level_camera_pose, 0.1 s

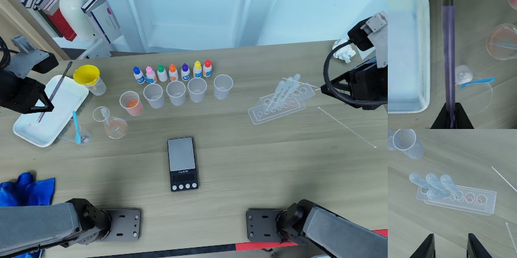R 273 351 217, -35 84 40, 86 12 50, 28. L -339 411 204, 11 99 8, 93 -8 -37, 5. Camera 553, -1 94 34, 100 1 0
R568588304465584540586512550028 L415603301511599508593492463005

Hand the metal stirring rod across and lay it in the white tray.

R587596301475594524575503566028 L397611304501600502590500456000
